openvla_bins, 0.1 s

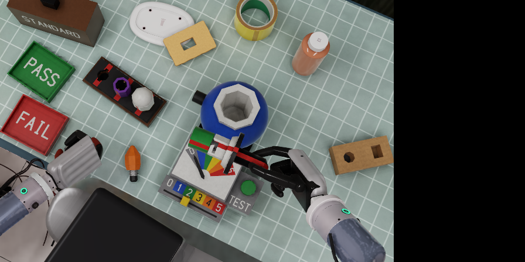R 97 51 823, -90 -42 9, 30 -45 84, 25, tips -12 74 144, -28 113 143, -27 76 81, -46 83 80, -63 89 75. L -267 37 1079, -16 -26 95, 94 -34 7, 67, tips 14 50 146, 28 132 144, 26 80 79, 43 81 74, 61 89 69. Camera 1109, 0 -22 -98

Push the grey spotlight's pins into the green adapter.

128 128 128 128 128 128 0 128 128 128 128 128 128 128 128 128 128 128 128 128 128 128 128 128 128 114 133 126 184 128 128 128 128 128 128 128 128 128 128 128 128 128 128 128
